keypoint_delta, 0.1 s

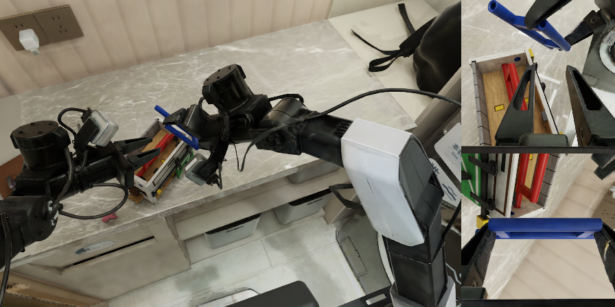R -92 502 352, -72 61 33, -62 -78 9, 87. L -155 486 310, 71 34 62, 67 -5 -74, 30. Camera 675, 0 85 52, 100 0 0

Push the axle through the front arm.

R491497494472467500530529510 L488496464474506534470506516
